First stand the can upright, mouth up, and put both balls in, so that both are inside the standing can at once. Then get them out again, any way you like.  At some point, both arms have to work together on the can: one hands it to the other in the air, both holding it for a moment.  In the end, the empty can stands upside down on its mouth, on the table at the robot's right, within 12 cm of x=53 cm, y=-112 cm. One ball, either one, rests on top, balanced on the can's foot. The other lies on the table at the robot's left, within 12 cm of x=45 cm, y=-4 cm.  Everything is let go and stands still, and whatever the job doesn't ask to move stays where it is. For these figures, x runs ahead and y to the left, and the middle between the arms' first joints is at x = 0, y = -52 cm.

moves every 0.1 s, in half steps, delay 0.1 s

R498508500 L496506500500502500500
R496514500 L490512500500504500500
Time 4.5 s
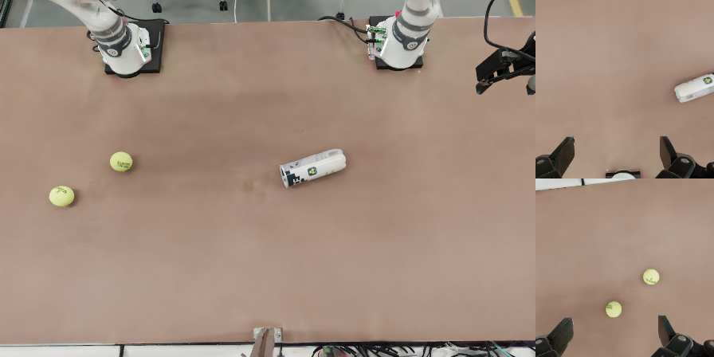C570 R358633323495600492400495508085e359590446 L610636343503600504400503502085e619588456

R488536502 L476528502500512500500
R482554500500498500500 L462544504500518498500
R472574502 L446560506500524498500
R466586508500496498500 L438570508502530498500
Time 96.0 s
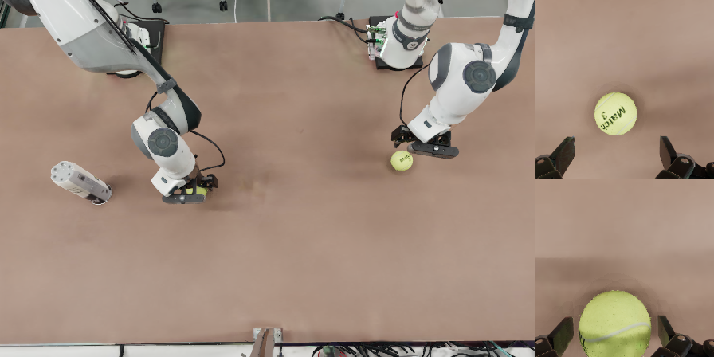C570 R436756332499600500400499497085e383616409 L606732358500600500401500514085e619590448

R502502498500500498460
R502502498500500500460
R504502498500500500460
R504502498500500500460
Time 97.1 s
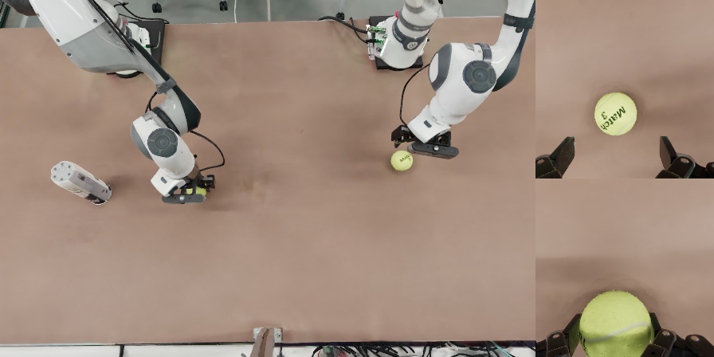C570 R436756333499600500400499497067e382616409 L606732358500600500401500514085e619590448

R496494496
R494488498
R482470498
R470452500
R450432504
R436416510
R424412517
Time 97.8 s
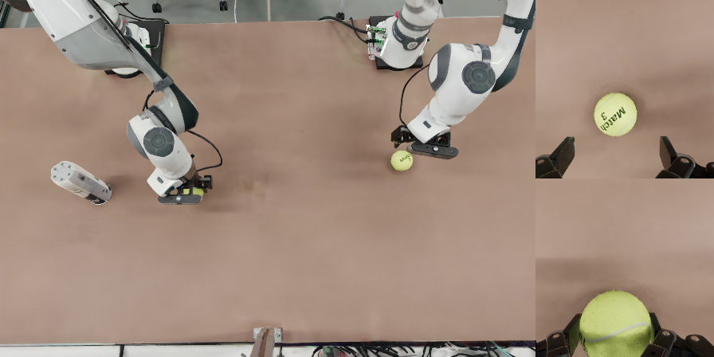C570 R434752331499600500400499498067e381614411 L606732357500600500401500515085e619590447

R418412527
R416414533
R418418537
R420420537
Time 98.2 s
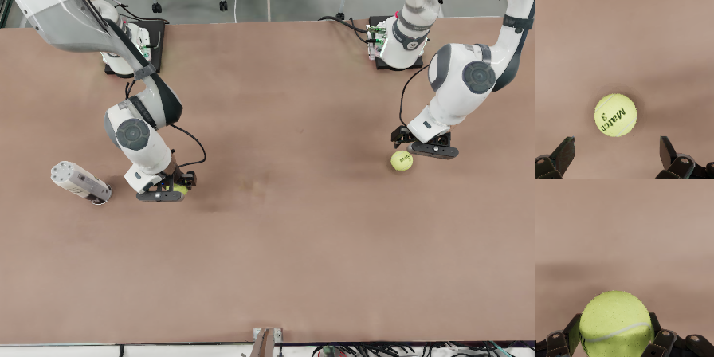C570 R424741330498600499400498498067e376608416 L606732357500600499401500515085e619590447

R422422537
R424422535
R424422535
R424422533
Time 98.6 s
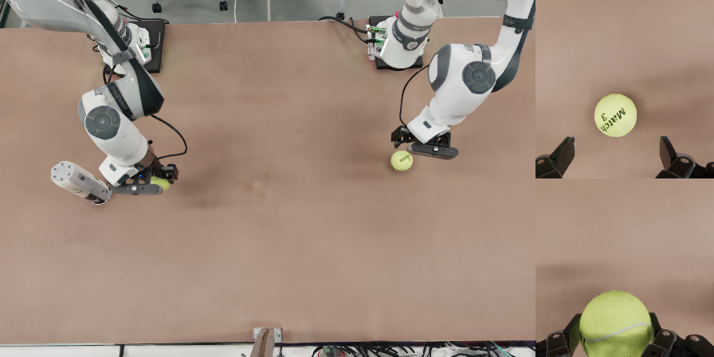C570 R412730332498600500400498498067e370600425 L606732357500600500401500515085e619590447

R424424533
R424424531
R424424531
R422426529
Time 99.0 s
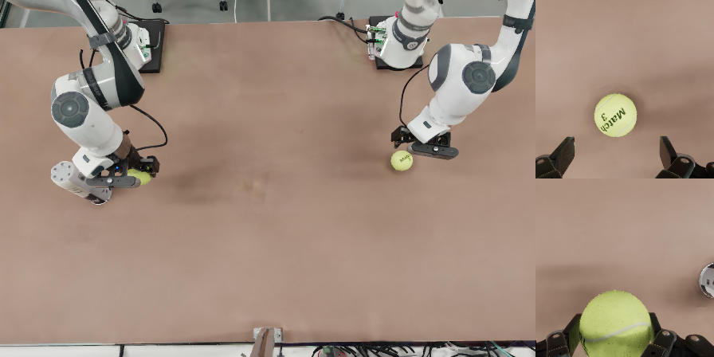C570 R402719333498600500400498498067e367595433 L606732357500600500401500515085e619590447

R422426529
R422426529
R422426529
R424426527
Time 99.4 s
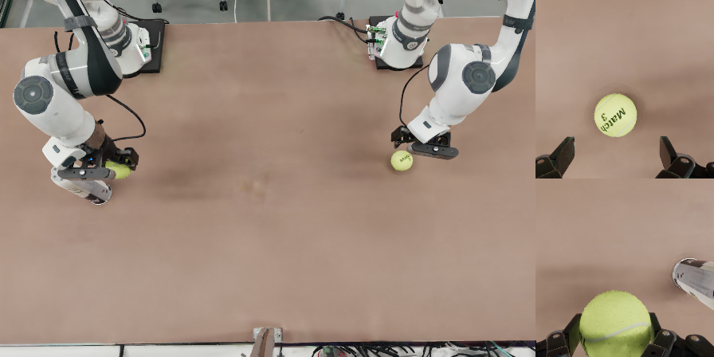C570 R392710335498600501400498498067e364592440 L606732357500600500401500515085e619590447

R424428527
R432434526
R438440526
R454456522
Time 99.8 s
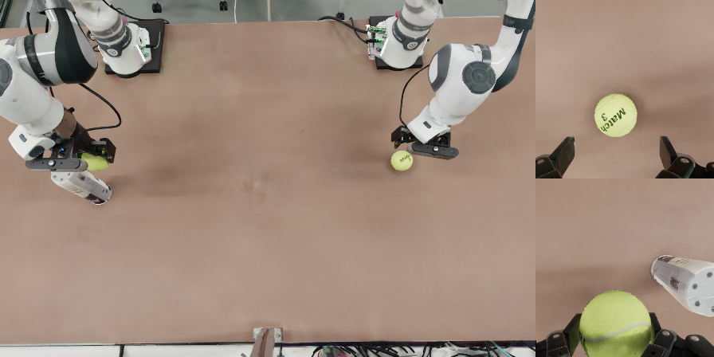C570 R381700336498600501400498498067e362590447 L606732357500600500401500515085e619590447

R468468520
R482482516
R492492516
R496496514
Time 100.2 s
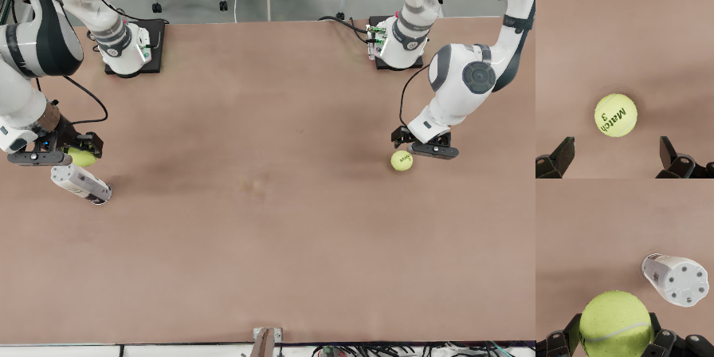C570 R376694337498600500400498498067e361589451 L606732357500600500401500515085e619590447

R496496514
R496496514
R496496514
R494496512
R494496510
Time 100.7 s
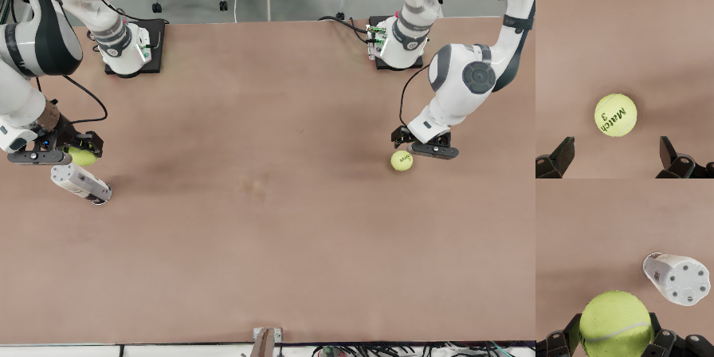C570 R376694338499600501400499498067e361589452 L606732357500600500401500515085e619590447

R496496506
hold
hold
R502502496
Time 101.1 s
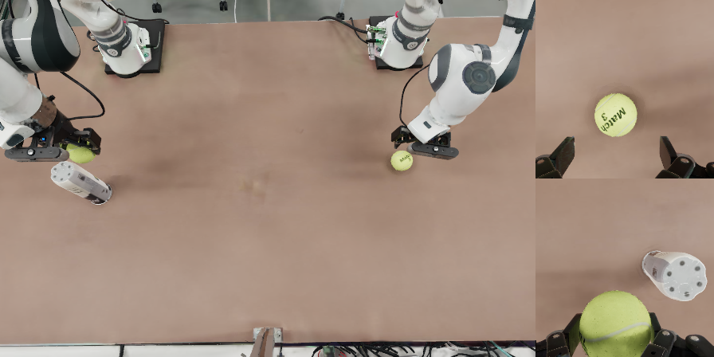C570 R375693339500600500400500498067e361589453 L606732357500600500401500515085e619590447

R502504496
R502504496
R502502496
R502502496
R502502494
R502502494
R502502494
R496504492
R488504490
R466506484
R446508478
R424512469
R410514463
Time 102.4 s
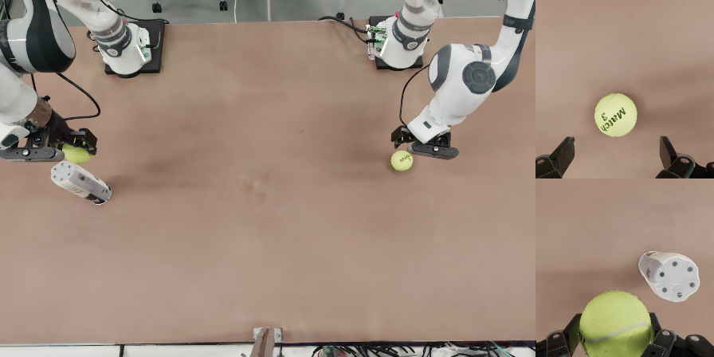C570 R371693339500600500400500497067e360589453 L606732357500600500401500515085e619590447

R408516461
R416514459
R436510464
R450514466
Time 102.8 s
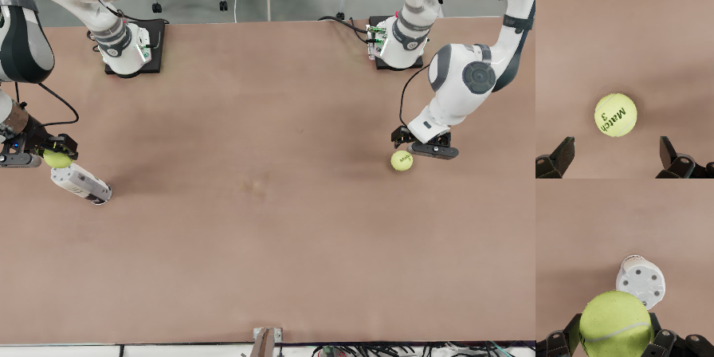C570 R359695337500600500400500498067e359589451 L606732357500600500401500515085e619590447

R460516468
R468516472
R476518476
R482520480
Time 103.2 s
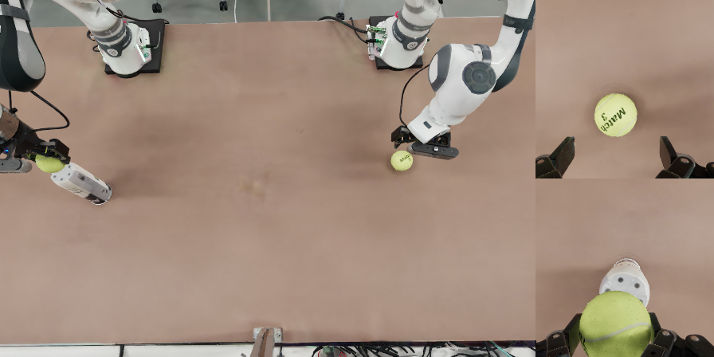C570 R353698334500600500400500498067e358590448 L606732357500600500401500514085e619590447

R486520480
R488522482
R488522484
R490520486
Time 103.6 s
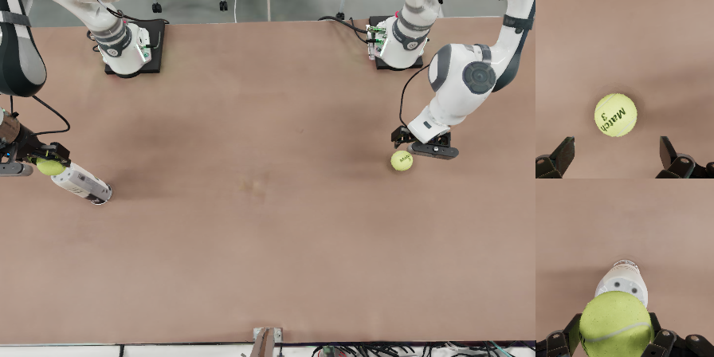C570 R352700333501600500400501498067e357590446 L606732357500600500401500514085e619590447

R490518488
R490516490
R490512492
R490510492
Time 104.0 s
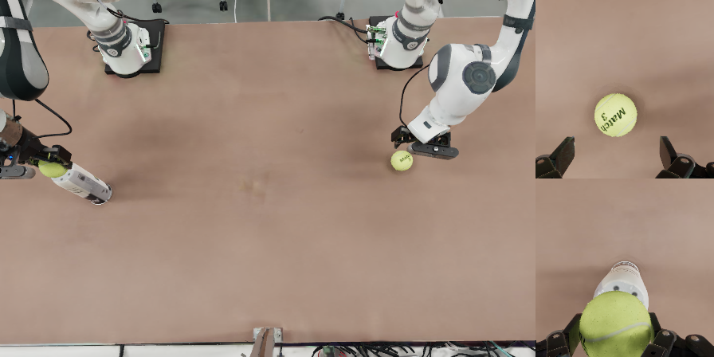C570 R352702333501600500400501498067e357591445 L606732357500600500401500514085e619590447

R490508492
R490506492
R490506494
R490506494
R490506494
R494504496
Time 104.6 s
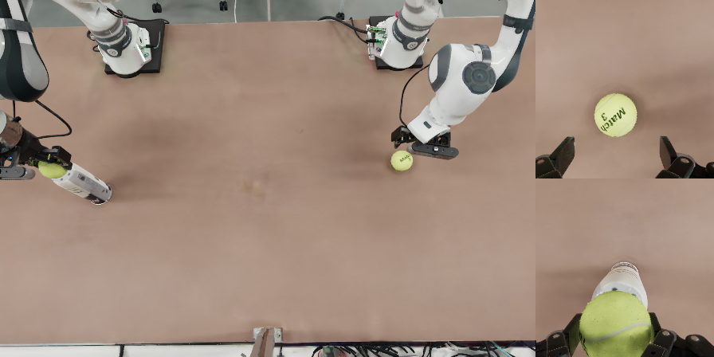C570 R352703332501600500400501498067e357591444 L606732357500600500401500514085e619590447

R496502496
hold
R500500498500498502519
R500500498500498502519
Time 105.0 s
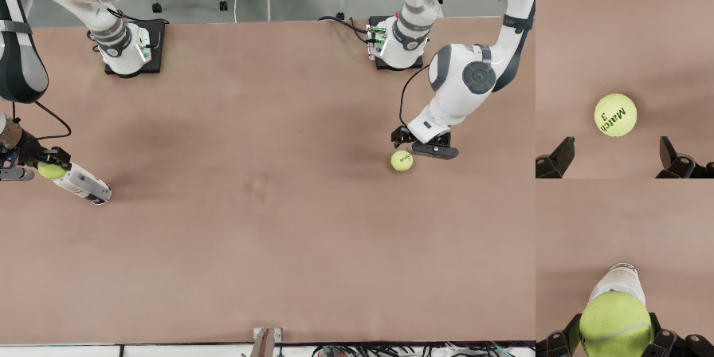C570 R351703332501600500400501498067e357591444 L606732357500600500401500514085e619590447

R498500498500498502519
R498500498500500502513
hold
hold
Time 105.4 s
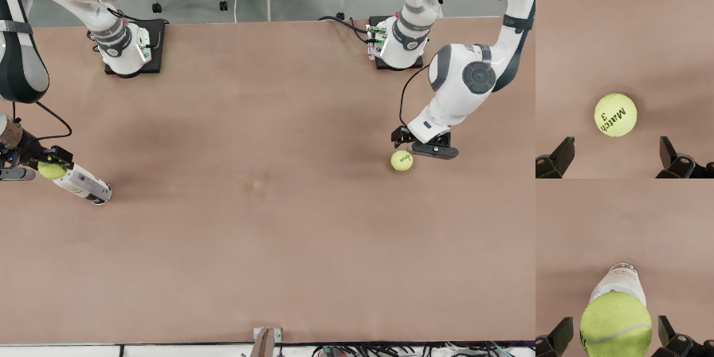C570 R351704332500600500400500497085e357591444 L606732357500600500401500514085e619590447

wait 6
R500492500
R500484500
R500462502
R500442504
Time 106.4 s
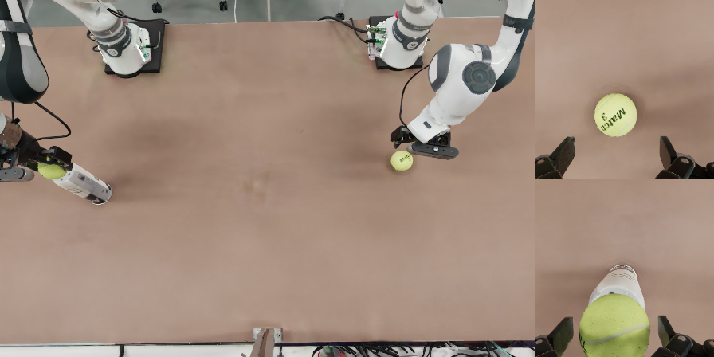C570 R351703331500600499400500497085e357591444 L606732357500600500401500515085e619590447

R500418510
R502400514
R502396520
R502398522
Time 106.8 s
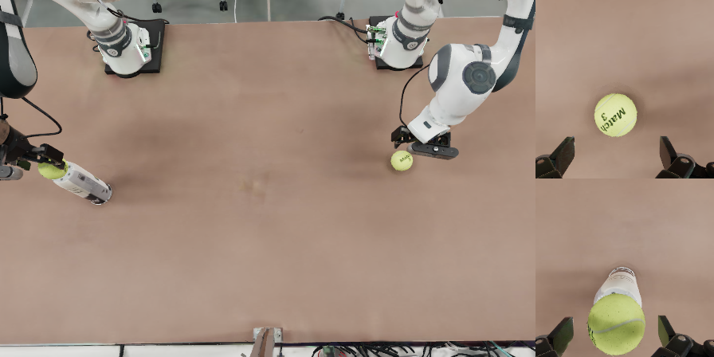C570 R350695329500600499400500497085e357591444 L606732357500600500401500515085e619590447

R502422524
R502442522
R502468522
R504482520
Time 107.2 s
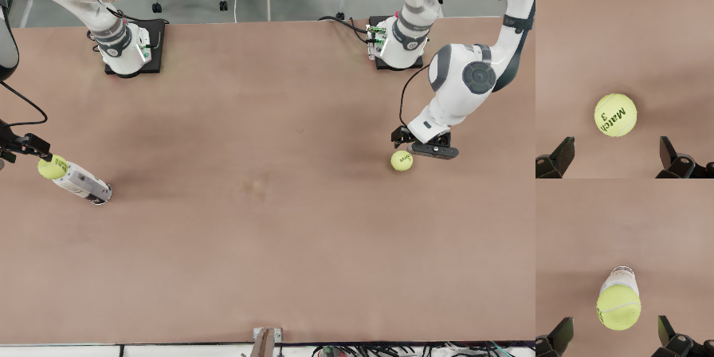C570 R350683329500600498400500497085e357590448 L606732357500600500401500515085e619590447

R504490520
R504492520
R504490520
R504490520
R504490518
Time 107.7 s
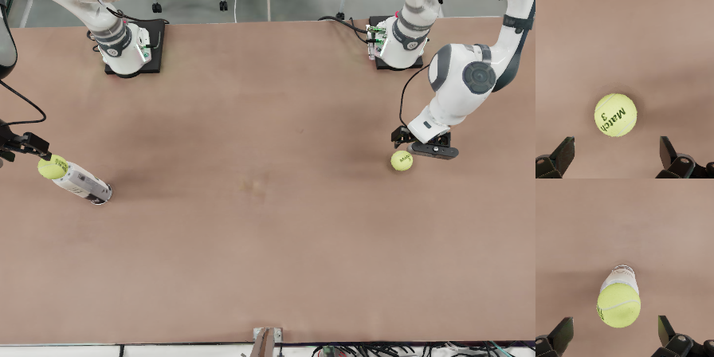C570 R350682330500600499400500497085e357590449 L606732357500600500401500515085e619590447

R504490514
R502494510
R502498506
R502502504
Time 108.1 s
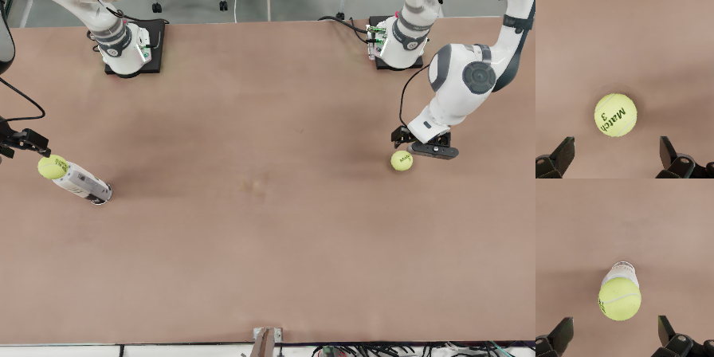C570 R351680331500600500400500498085e357589450 L606732357500600500401500515085e619590447

R502506502
R500506502
R500506502
R500506502
hold
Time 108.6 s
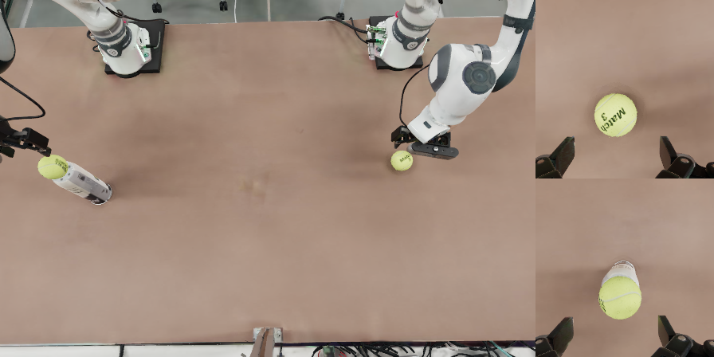C570 R351681332500600500400500498085e357589450 L606732357500600500401500515085e619590447

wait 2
R500498496
R500498496
R500498496
R500498496
hold
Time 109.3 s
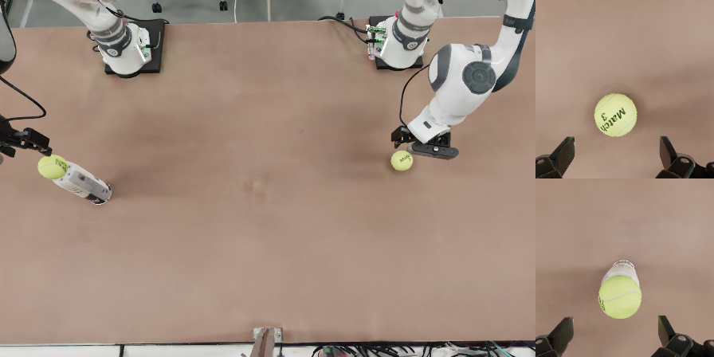C570 R351681332500600501400500498085e357589450 L606732357500600500401500515085e619590447

hold
hold
hold
hold
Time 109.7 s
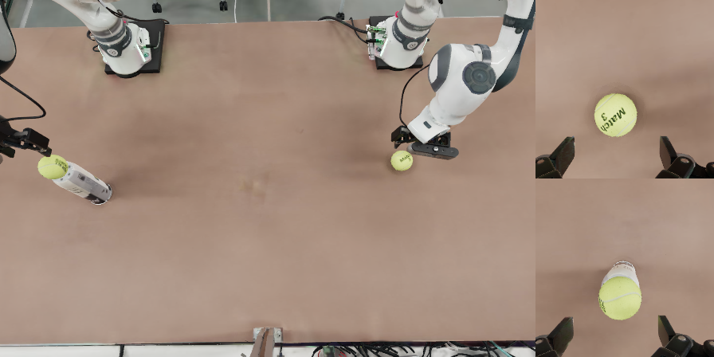C570 R351681332500600500400500498085e357589450 L606732357500600500401500515085e619590447

hold
hold
hold
hold
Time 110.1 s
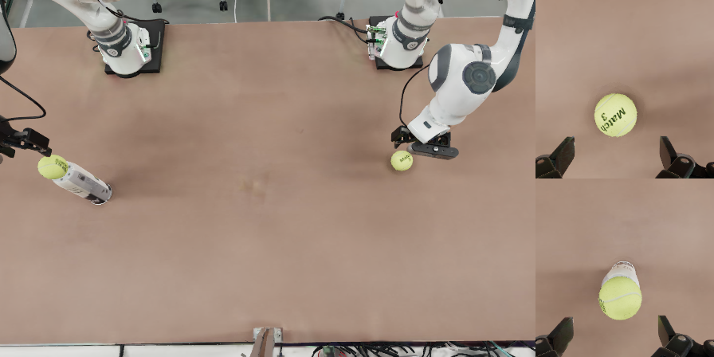C570 R351681332500600500400500498085e357589450 L606732357500600500401500515085e619590447

done
